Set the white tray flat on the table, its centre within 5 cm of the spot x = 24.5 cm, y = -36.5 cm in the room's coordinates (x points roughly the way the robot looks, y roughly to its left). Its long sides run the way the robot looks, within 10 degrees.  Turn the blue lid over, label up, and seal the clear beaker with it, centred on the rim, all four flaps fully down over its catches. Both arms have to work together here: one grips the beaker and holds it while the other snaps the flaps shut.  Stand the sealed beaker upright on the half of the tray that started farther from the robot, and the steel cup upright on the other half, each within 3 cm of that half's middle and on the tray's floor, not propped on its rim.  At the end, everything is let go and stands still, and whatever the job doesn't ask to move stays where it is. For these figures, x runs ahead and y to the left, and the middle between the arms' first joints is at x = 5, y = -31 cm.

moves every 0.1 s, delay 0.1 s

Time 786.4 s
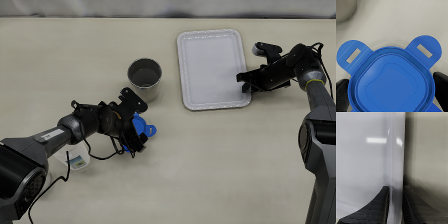C568 R560747365460591509591540505014 L481739332526593524569500427087

R497481467 L515456475517494489490
R495484463 L516458479517494487490
R495489469502500499490 L515463486515495487490
R494492468 L515462486514496485490
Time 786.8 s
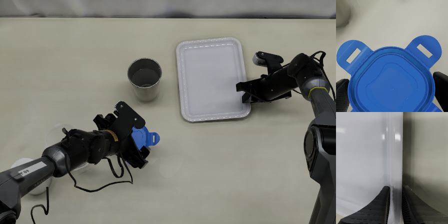C568 R558744354459591507591541501012 L484727322534585539572503431087

R493493466502500499490 L515461484514497483490
R495494471 L512465487512498485490
R494495468 L512464486512497485490
R497495479503498499490 L508474494509500487490
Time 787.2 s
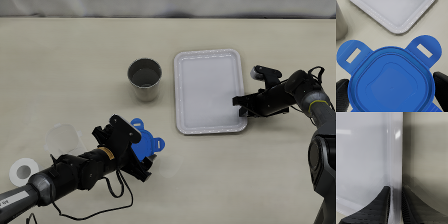C568 R555743343459591509591541498012 L488717314545574550575498434087

R495496472502498499490 L509471491509500484490
R496495478502498499490 L508475494508501486490
R495496470502497499490 L512468487508503482490
R494496464502498499490 L515462482509504479490
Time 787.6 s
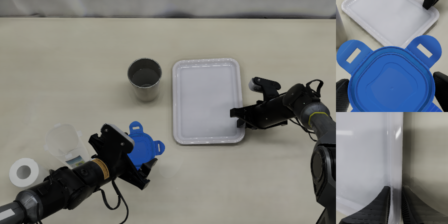C568 R553743336459591509591541497012 L488713311552566554575493435087

R495496469502497499490 L513466485508503482490
R494496468502498499490 L513465484508503481490
R493497465502498499490 L512462482508503480490
R495497470502498499490 L510466486506503482490
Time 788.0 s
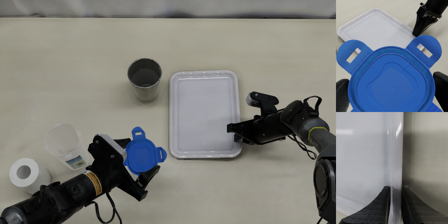C568 R550743325460591510591541496012 L490704304565552555571484431087

R494497468502498500490 L510464486505503480490
R493497464 L510461483505504478490
R494497470502498499490 L509466485505504482490
R493497467502498499490 L508464484506505481490
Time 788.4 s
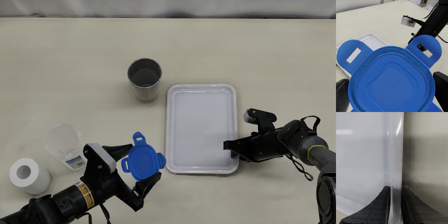C568 R547743314460591510591541495011 L492696299575538555566472430087

R493496464 L507462482506505479490
R495497469 L507466485505505482490
R494497468502498500490 L506464484505506481490
R493497465 L505461482505506479490
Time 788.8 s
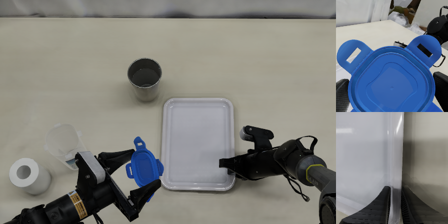C568 R545743304460591510591541494011 L492689294582523553558464427087

R495498470502499499490 L505466484505506482490
R494498468 L504463483505507481490
R493498465502499500490 L503460481505508479490
R495498470 L503465483504507482490
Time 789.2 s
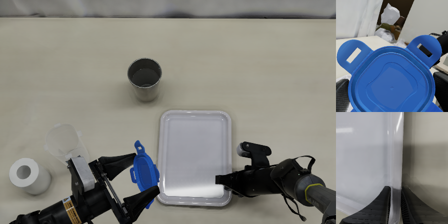C568 R542743293461591511591540493011 L493681289587507549546456423087

R495498471502499500490 L502464483504507483490
R495497473 L502466484504507484490
R495498472 L501467484504507484490
R497498480 L501473486503507487490
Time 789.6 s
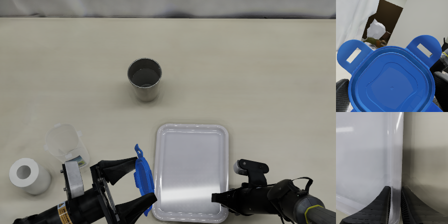C568 R539743283460591511591540493011 L493673285590492544535450421087

R498501484 L501475487503506488490
R498503487 L501476488503506489490
R498504487502499500490 L501477489503506490490
R499504489 L501479490503505491490
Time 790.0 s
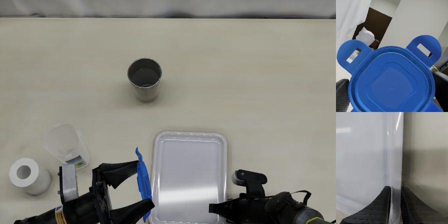C568 R538743279460591512591541491011 L493668282590484540526448419087

R501504490 L500481491502505492490
R501504490502498499490 L500481491503504492490
R502504489502497498490 L500481491502504492490
R502504489502497498490 L500481491503504492490
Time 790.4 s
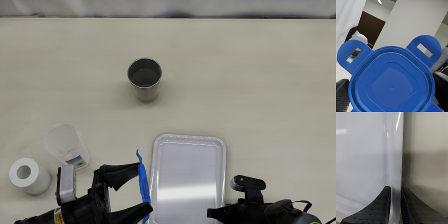C568 R536744276459590513590542489011 L493665280591479536520447418087

R503504492502497498490 L499484494502503493490
R504503495502496498490 L499487495502502494490
R505502497502496498490 L500489496502502496490
R505502497501496498490 L500491497502502497490
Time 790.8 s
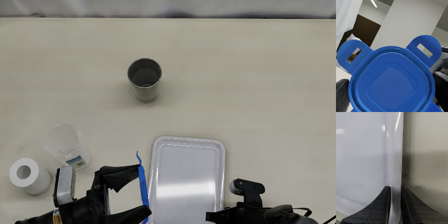C568 R536745275459590514590542490011 L493664279591476535518446418087

R505502497501496498490 L500491498502501497490
R505502497501496498490 L500491498502501497490
R504502496501496498490 L500491498502501497490
R503501497501497498490 L500493498
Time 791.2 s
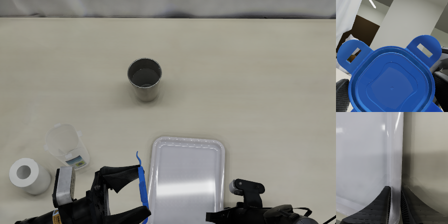C568 R536745275459590513590542491011 L492663279590475534516446417087

R503501499 L500494499
R502501500 L501496500
R502500501 L501497500
hold
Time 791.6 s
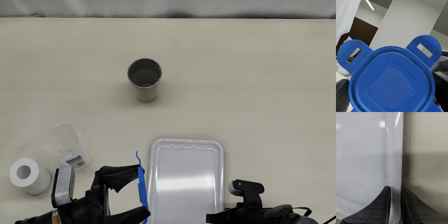C568 R537745275460591513591542494011 L493662279590473534515447417087

hold
hold
hold
R503497500500501500540
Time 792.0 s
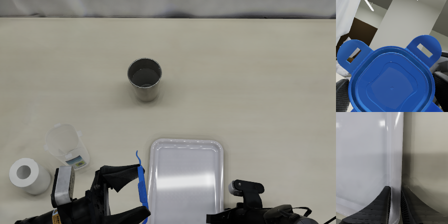C568 R537745275460591513591541494011 L493662279590473534515447417087

R504493500500501500540
R504482499500502502540
R500471501499504504540
R496463499496505509540
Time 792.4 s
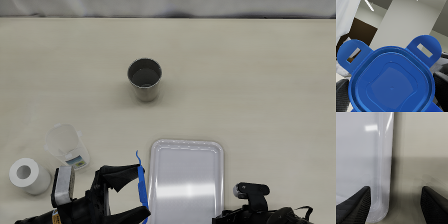C568 R542742274464592516593537498068 L493662279590473534515447417087

R492460498493506512531
R485454497490507518514
R479449497488507522500
R474442497488507524500
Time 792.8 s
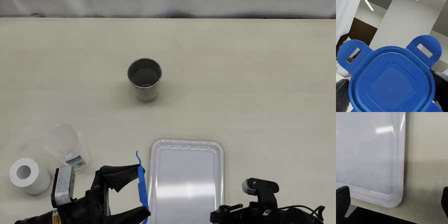C568 R540731274453587514587548491099 L493662279590473534515447417087

R471438498488507525500
R468436499488508526500
R467436499487508527500
R466435500487507527500
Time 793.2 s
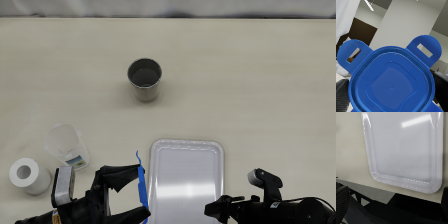C568 R532713275433574511571567478099 L493662279590473534515447417087

R465433500487506527500
R464432500487506527500
R464431500487506527500
R465432499487505528500
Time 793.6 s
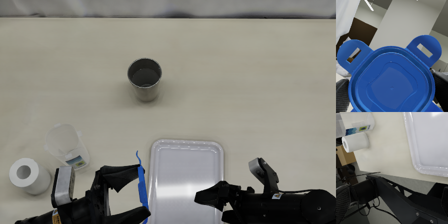C568 R523696278419557512550579466099 L493662279590473534515447417087

R466433498487503528500
R467434498487500528500
R467433498487498528500
R469436498486497528500
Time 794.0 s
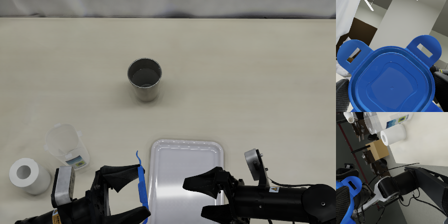C568 R515682279408538511531586458099 L493662279590473534515447417087

R471441498486496527500
R475453496489496522500
R479463494492496516500
R482471495494497512500
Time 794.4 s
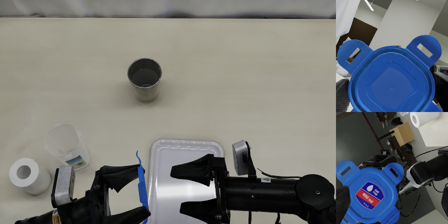C568 R506671280402521507514585449099 L493662279590473534515447417087

R485475496496497509500
R487476497496498509500
R488477497496498508500
R489477497496497508500
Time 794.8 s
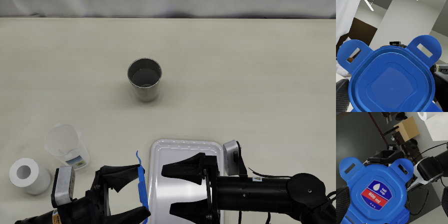C568 R503669280402518507512585448099 L493662279590473534515447417087

R489477497497497508500
R491478496497497508500
R493479496497498508500
R495480497497498507500
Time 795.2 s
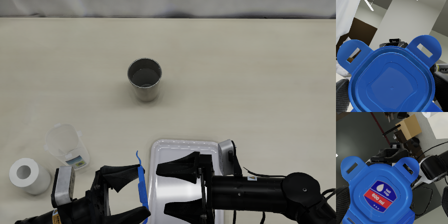C568 R501669280402517507511585448099 L493662279590473534515447417087

R496481497497497507500
R497482496497497506500
R497482496498497506500
R497484496498497506500
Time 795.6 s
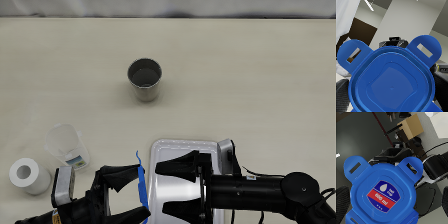C568 R501667280401515507509584447099 L493662279590473534515447417087

R498489496498498504500
R499495497
R500498498
hold
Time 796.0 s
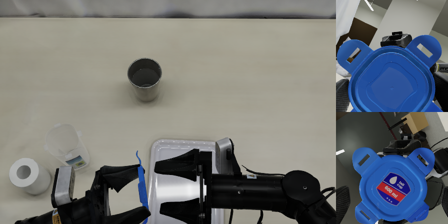C568 R500664279401511505507584446099 L493662279590473534515447417087

hold
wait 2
R493499500500499499500
R488498500
R488499502
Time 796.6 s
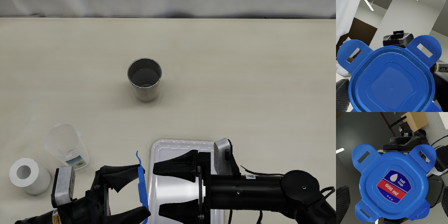C568 R499663278401511502508584446099 L493662279590473534515447417087

R489501504
R490502504
R490502503
R492502503
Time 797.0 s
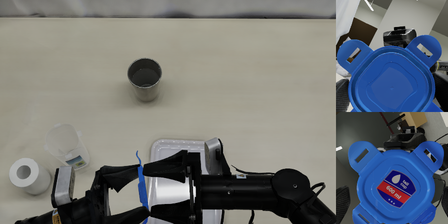C568 R495663278401511502508583445099 L493662279590473534515447417087

R492502503
R492502503
R492502503
R495503504
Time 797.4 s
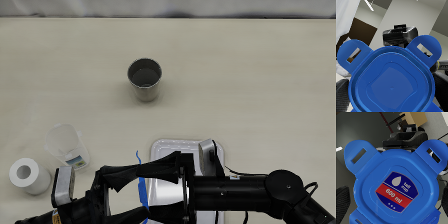C568 R493662278401511502508583445099 L493662279590473534515447417087

R497503504
R499503504
R499502504
R499502504
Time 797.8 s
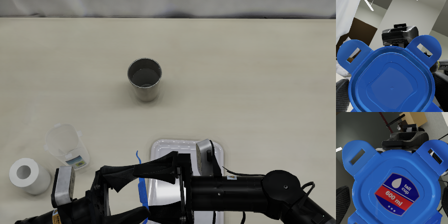C568 R492663278401511502508583445099 L493662279590473534515447417087

R499502504
R499502503
R500502502
hold
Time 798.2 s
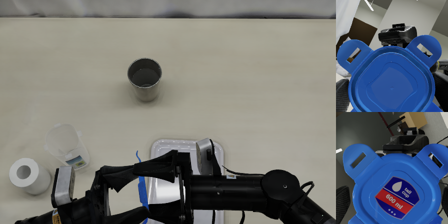C568 R492663279401512503508584446099 L493662279590473534515447417087

hold
R500500500500500500461
R500500500500500500461
R500500501500500500473
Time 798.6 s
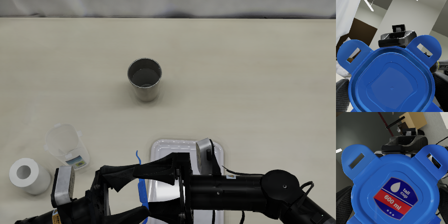C568 R492663278401512503509584446088 L493661279590473534515447417087

R500500501500500500473
R500500500500500500473
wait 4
L500501500500500500514
L500501500500500500513
L500501500500500500511
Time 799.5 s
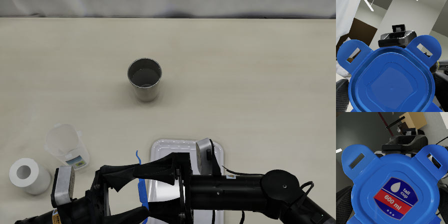C568 R492663279401512503509584446088 L493661279590473534515447417098

hold
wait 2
R511500503 L488501498
R523501506 L476501497499500500500
R524503504505498494490 L474505502500496503500
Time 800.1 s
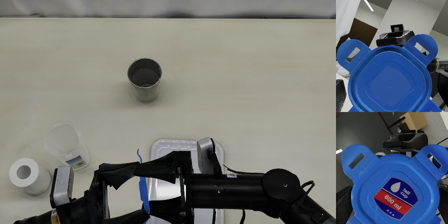C568 R494663281401512505507584446088 L490661279590472534516448416099

R521506499510496488490 L478509506501492507500
R518508499514495483490 L483513513502487510500
R518507502516495482490 L484515518502485511500
R518508504517495481490 L484515521502484512500
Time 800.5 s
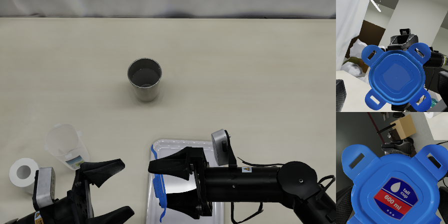C568 R501665282404528503525588459088 L484664282588479543530453417099

R519509504517495481490 L483514523501483512500
R519509505517495481490 L482514524501482513500
R520509506516495481490 L481513525500482513500
R521509507516496481490 L480512523500484513500
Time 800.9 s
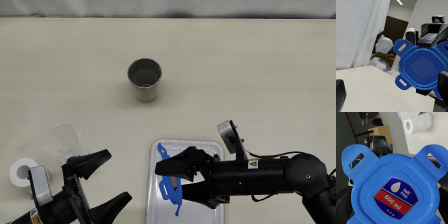C568 R506667284412547504545587478088 L479670289581492558551462423099

R521511508516496481490 L479511522499485513500
R523512510516497481490 L478512520498486513500
R525513512517497481490 L478513519498486514500
R526514514517496481490 L478514518497487515500
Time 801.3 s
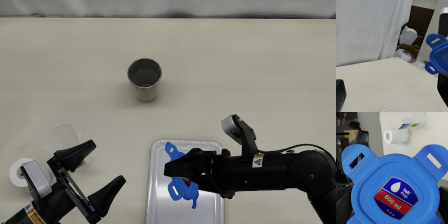C568 R512670286421561508560579492088 L473674295573503569566468432099

R527514515518496481490 L477514517496487515500
R527514516518496481490 L475514516494487514500
R528514516518496481490 L474515515494487515500
R528514517518496481490 L472516512493488515500
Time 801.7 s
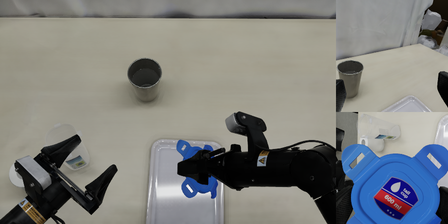C568 R520675291434573516575565509088 L467679300562518577579477442099

R529513518519496481490 L471516510493488515500
R528512519519497481490 L469517508492488514500
R528511520520497481490 L468517506491489513500
R528512520520497481490 L466518504490489513500
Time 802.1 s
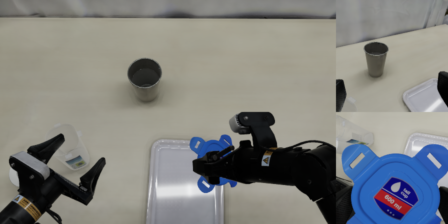C568 R528679296449582527586546523088 L458686303547534581588488454099

R527513520519496482490 L466517502490489512500
R520509514514497487490 L476511500492493507500
R518508513513497489490 L479509499492494505500
R517507513513498489490 L481508499492494504500
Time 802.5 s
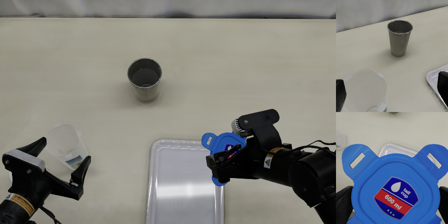C568 R535684300463585537591526533088 L449692304532548581594496465099

R517507513513498489490 L481508499493494503500
R513504510510499492490 L487505499495496502500
R511503509509499493490 L490505499495497501500
R510502508509498493490 L491503499495497501500
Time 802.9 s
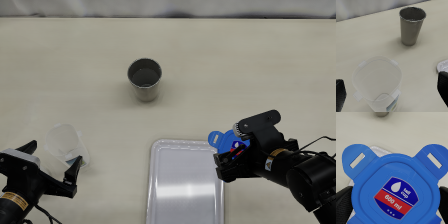C568 R539686303469585543592515536088 L445694304527554580595499469099

R510502508509498493490 L491504499494497501500
R510502508508499494490 L492504499494497501500
R510502508508499495490 L493505499495497501500
R509502507508499495490 L493504499495497501500
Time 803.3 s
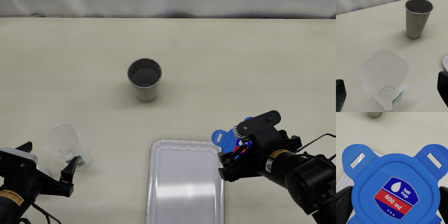C568 R541687304474584547592507538088 L442696304523558578596500472099

R508501507507499495490 L493504499495497500500
R506500505506499496490 L495502500497497500500
R504498504504500498490 L498500500
R503498503503500499490
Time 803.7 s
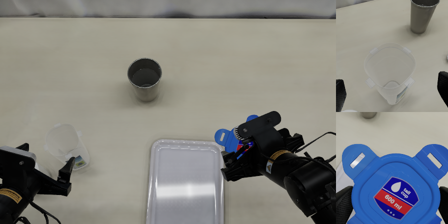C568 R543688305477583550592502540088 L441697304520561576597500474099

R502498502503500500490
R502498502503500500490
R502498502503500500490
R502498502
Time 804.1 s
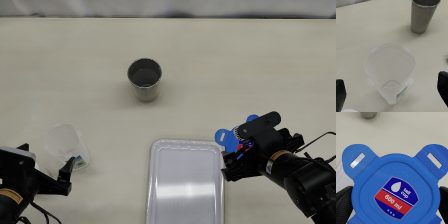C568 R543688306476583551592502540088 L441697304520561576597500475099

R502499501
hold
hold
hold
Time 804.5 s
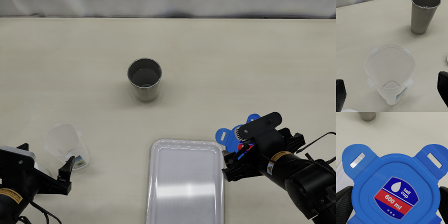C568 R543688306476582552592501540088 L441697304520561576597499475099

hold
L500515500503500499500
L499530500507500498500
L499530500508500498500
L501526508508500499500
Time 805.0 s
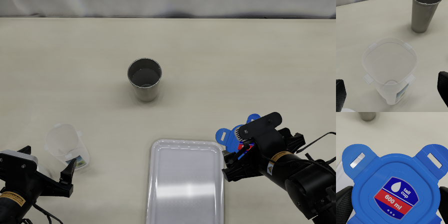C568 R543688306476582552591501540088 L441704303521559578597499475099

L503520517508501499500
L502512515507500499500
L502509516506500498500
L503510516505501497500
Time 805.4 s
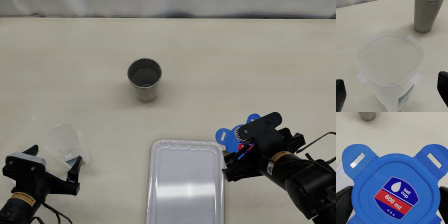C568 R543688306476582552591501540088 L442710308520554582597501475099

L503511515504501497500
L503506510503501497500
L502504507503500498500
L501506506
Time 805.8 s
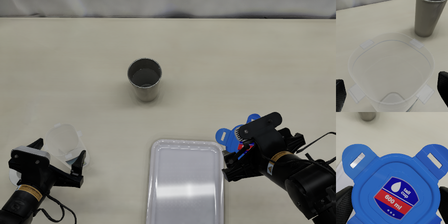C568 R543688306476582552591501540088 L443713313522552582597499474099

L500506506
L500506506
L500506505502500500500
L500505505
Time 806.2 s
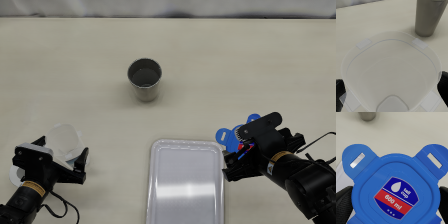C568 R543688306476582552592501540088 L444716315522552582597498475099

L500504505503499500500
L498502503
L498500501
L497500499
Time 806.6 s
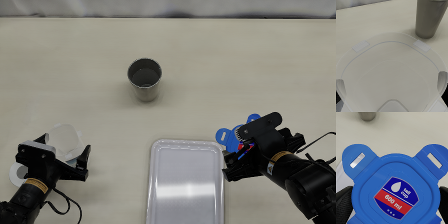C568 R543688306476582552592501540088 L444716317523551583597499475099

L498501498
L498500498
L498500498
L498500498
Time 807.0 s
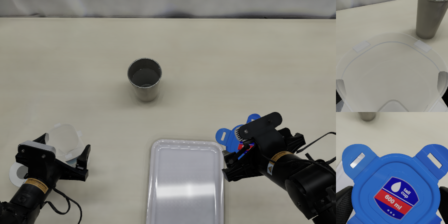C568 R543688306476582552592501540088 L444717316522551583597499475099

hold
hold
hold
hold
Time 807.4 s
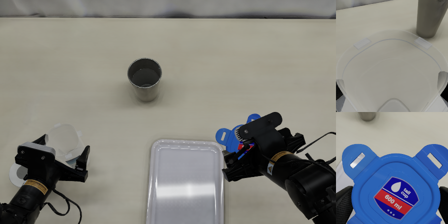C568 R543688306476582552592501540088 L444717316522551583597499475099

L500499500500500500460
L500499500500500500460
L500500500500500500471
L500500500500500500479
